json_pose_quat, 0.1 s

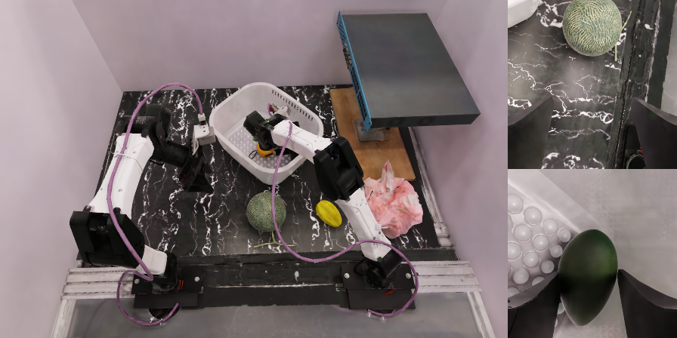R 435 -106 48, 52 -55 -65, -19 -82 54, 53. L 225 165 229, -4 -81 -58, -93 -19 32, 76. Camera -173 38 957, 50 1 -87, -2 -100 -2
{"right": {"position": [0.435, -0.106, 0.048], "rotation": [0.299, 0.909, -0.009, 0.290], "gripper": 0.053}, "left": {"position": [0.225, 0.165, 0.229], "rotation": [0.387, 0.731, -0.506, 0.244], "gripper": 0.076}}

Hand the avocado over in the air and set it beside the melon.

{"right": {"position": [0.434, -0.100, 0.061], "rotation": [0.295, 0.910, -0.007, 0.292], "gripper": 0.013}, "left": {"position": [0.225, 0.166, 0.229], "rotation": [0.386, 0.731, -0.507, 0.245]}}
